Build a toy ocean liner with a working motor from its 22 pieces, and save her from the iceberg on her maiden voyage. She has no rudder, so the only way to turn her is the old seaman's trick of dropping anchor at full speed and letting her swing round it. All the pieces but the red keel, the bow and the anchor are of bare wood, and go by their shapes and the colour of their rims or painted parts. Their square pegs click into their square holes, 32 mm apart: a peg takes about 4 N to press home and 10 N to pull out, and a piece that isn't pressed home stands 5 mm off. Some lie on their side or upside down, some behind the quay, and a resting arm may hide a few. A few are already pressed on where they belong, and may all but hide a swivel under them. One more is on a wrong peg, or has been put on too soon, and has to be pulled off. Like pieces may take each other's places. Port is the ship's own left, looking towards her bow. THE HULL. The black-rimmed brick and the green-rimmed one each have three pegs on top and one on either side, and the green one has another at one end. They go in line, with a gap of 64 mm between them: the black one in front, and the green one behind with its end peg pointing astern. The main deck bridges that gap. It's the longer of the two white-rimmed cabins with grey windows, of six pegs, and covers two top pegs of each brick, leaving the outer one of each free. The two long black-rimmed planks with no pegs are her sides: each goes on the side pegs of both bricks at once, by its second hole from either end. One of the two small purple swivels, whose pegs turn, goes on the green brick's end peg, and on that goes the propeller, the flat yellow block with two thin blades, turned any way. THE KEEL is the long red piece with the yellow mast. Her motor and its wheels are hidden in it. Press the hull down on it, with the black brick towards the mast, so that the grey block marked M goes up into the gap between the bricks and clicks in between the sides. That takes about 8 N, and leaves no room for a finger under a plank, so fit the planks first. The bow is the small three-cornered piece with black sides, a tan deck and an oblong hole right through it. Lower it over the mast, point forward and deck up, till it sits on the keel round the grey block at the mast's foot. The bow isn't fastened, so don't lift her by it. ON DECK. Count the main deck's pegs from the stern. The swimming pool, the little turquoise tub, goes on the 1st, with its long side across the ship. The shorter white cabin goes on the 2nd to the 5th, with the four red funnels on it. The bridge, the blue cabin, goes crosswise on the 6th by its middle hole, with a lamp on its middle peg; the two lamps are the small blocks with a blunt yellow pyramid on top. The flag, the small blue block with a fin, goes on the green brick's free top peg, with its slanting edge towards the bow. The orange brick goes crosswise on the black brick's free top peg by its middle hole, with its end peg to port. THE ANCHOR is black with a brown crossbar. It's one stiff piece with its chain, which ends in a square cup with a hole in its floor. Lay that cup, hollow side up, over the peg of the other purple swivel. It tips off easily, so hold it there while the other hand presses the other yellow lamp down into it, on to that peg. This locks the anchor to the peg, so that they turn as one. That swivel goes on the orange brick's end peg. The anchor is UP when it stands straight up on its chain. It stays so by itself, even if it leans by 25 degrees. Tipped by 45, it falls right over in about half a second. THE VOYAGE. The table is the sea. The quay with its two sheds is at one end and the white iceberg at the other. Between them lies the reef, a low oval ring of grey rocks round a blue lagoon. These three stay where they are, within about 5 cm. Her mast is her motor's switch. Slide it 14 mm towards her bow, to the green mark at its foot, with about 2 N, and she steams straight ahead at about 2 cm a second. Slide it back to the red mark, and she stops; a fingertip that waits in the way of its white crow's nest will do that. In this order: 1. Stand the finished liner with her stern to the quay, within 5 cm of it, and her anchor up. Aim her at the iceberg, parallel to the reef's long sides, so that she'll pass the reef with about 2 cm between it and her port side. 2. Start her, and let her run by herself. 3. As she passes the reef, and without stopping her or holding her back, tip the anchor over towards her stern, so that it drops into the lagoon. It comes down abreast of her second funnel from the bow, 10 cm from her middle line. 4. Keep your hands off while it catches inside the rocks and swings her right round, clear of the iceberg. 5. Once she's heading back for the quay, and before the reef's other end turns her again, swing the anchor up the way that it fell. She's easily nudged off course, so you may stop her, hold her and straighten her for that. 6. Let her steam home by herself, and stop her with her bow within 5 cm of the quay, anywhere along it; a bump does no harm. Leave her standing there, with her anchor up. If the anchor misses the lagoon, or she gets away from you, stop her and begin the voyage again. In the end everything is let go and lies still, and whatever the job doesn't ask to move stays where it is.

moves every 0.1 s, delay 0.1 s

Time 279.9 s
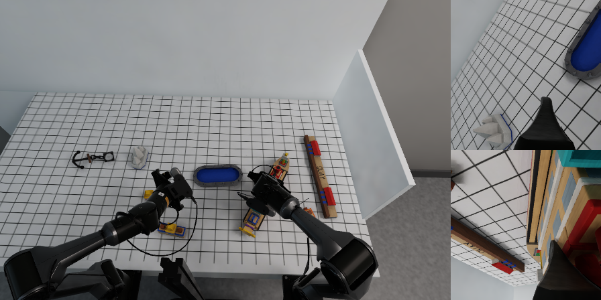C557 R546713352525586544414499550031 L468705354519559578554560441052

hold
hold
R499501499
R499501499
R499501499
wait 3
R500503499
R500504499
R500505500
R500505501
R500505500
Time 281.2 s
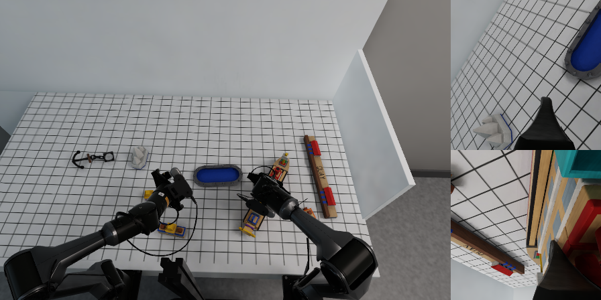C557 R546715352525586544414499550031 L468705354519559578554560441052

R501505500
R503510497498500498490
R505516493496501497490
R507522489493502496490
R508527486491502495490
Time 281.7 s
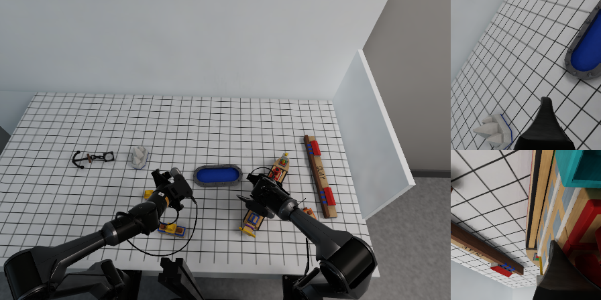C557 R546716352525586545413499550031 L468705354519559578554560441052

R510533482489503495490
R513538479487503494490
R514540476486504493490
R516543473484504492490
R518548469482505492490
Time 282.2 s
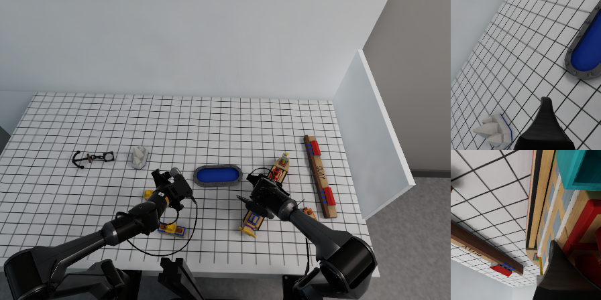C557 R546716352525586545413499550031 L468705354519559578554560441052

R520552465480505491490
R520548466481505491490
R519547466482505492490
R519547466482505492490
R519547466481505492490
R517542471483504493490
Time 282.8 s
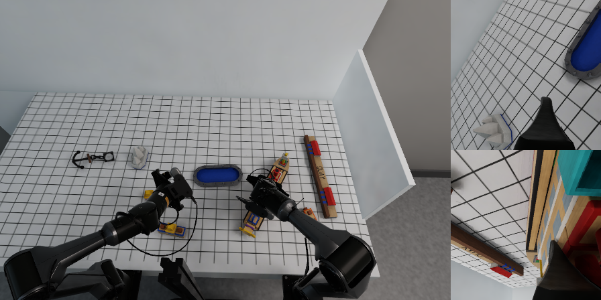C557 R546717352526586545413500550031 L468705354519559578554560441052

R514537476486504494490
R510527482490503496490
R507520488493502498490
R505516491494502499490
R504511493495502499490
R504509494496501499490
R504508495496501499490
R503506496497501500490
R503504497
R502501498498501500490
R501499499
R500497501500501501490
R499495502
R499495501
R499496501
R499496501
R499496501
R499496501
R499496501
R499496501
R499496501
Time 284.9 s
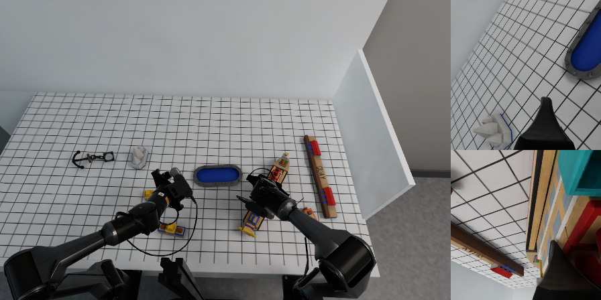C557 R545717352525586544413500550031 L468705354519559578554560441052

R500496501
R500497501
R500497501
R501498501
R500497501
R500497501
R501498501
R501498501
R500498501
R501498501
R501498501
R501500501 L495493503499499503500
R500504501 L491486506498498506500
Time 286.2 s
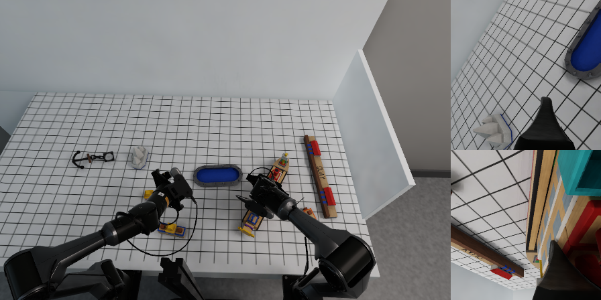C557 R545717352525586544414499550031 L468705354519559578553561441052

R501503501 L482489509494498511500
R501503501 L475497512490498515500
R502503500501499500514 L472509510486499518500
R502503500501499500513 L472517508483500518500
R502503501501500500510 L473521506482502517500
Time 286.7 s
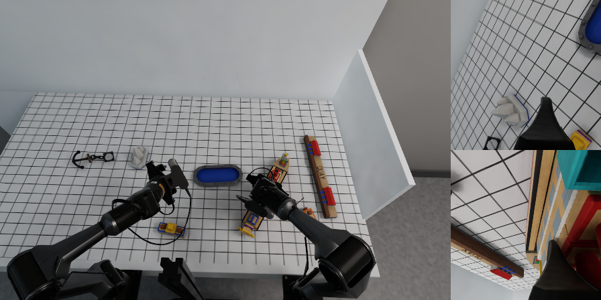C557 R545717352524586544413499550042 L458705357503571570542562434052

R503503499 L474523504481503515500
R501494494 L476524502480505513500
R499486489 L477525501479506512500
R497477485 L478525499478507509500
R496474482 L479525498477508507500
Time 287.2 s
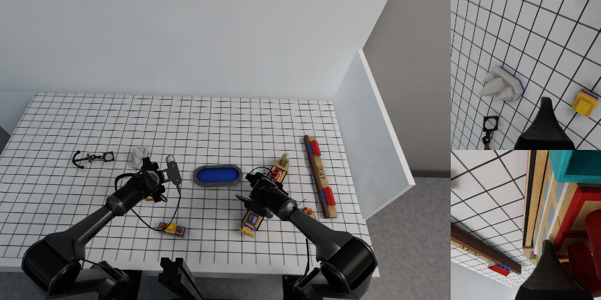C557 R544712351524586546413497550043 L446715358491587548527549417052

R497478483 L480526497477509504500
R498483485 L482526496477510502500
R500491489 L484525495479511499500
R501497493 L487522496481510497500
R502501495 L491517497486508497500
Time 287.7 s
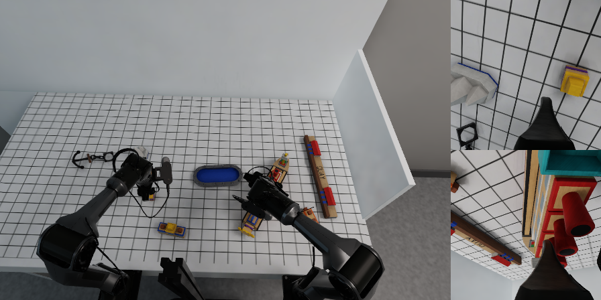C557 R542705347524586546414497550043 L438726355492597521514522403052

R502501496 L494515498489507497500
R502502497 L495513499491506496500
R502502497 L496511500492505496500
R502502497 L497509500493504497500
R502501497 L498508500495503497500
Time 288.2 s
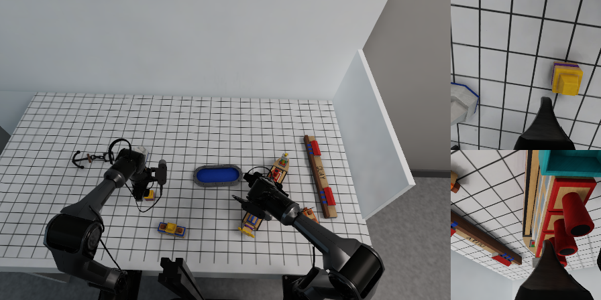C557 R542705347524586546414497550043 L436731354497600508507509401052

R502502497 L499509500496502498500
R502502497 L499509501497502498500
R502501497 L499509501497502498500
R502501497 L500506501
R502502497 L500504502
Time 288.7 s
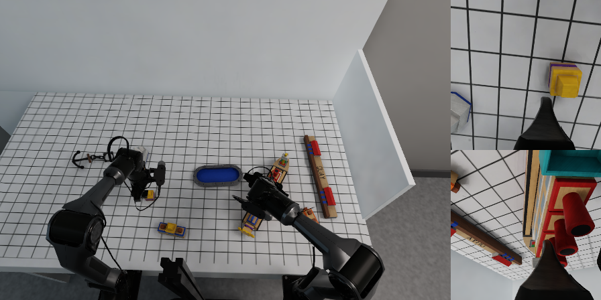C557 R542705347524586545414497550043 L435733354499600504505504400052

R502502497 L501503502
R502502497 L501503502
R502502497 L501502502
R502502497 L501502502
R502502497 L501503502
R502502498 L501503502
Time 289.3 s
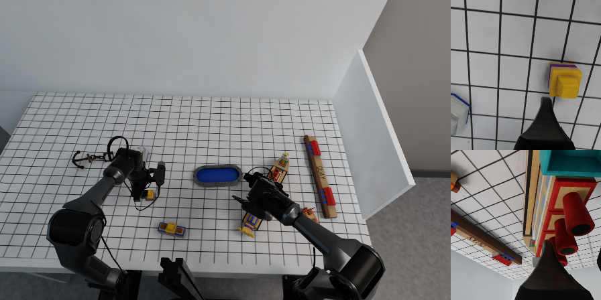C557 R542705347524586546414497550043 L435733354499600504505504400052

R501502499 L501502502
L501502502
L501502502
L501502502
L501503502
L500502502
L500501502
hold
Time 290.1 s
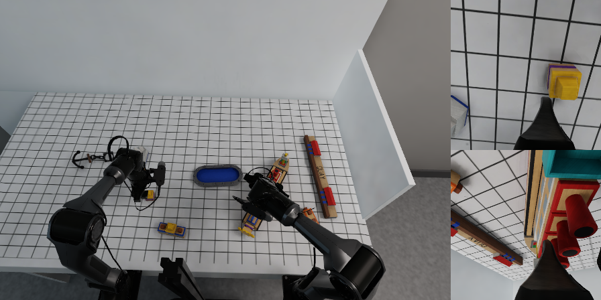C557 R542705346524586545414498550043 L435734353500600503505503400052

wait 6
R498499496498502503510 L500507502
R496498493496504506510 L501514503
R493500487494507512505 L501519503
R489502484493509517500 L500523500
R487503483492511520500 L500522498
R485504483492513521500 L500520498
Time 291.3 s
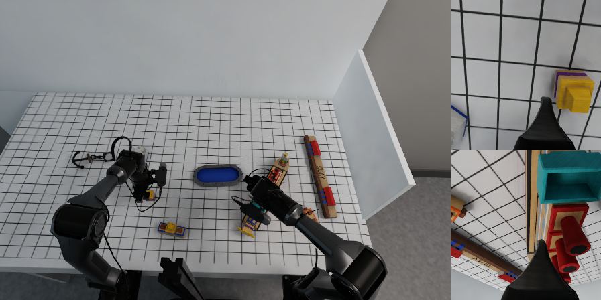C557 R539707341515592535419491558053 L435740355500600503505503400052

R484504483492513521500 L500516498
R482504484492514521500 L499514498
R480503486493514521500 L499509498
R479501487493514522500 L499506497
R478499488493514522500 L499504497500499501468
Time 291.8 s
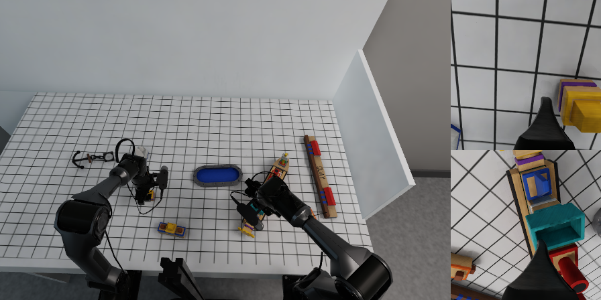C557 R533709333496597522435480573053 L435744355500600504504504400052

R478498489493515522500 L499503497500499501468
R477496490493515521500 L499503497500499501481
R477495492493515521500 L498503496499500501489
R476493494493515521500 L498493497499500501489
R476491495493516522500 L498483496499500501489
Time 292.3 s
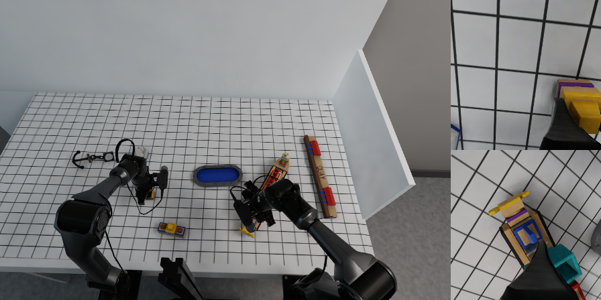C557 R525709328473595514456475586053 L435744355500600504505504400031

R476490497493516522500 L505475497500501499490
R477489498493516521500 L511470495500502497490
R479489501494515519500 L524474492501503492490
R482489503495514517500 L536480489501505488490
R484490504496513515500 L542484487501506487490
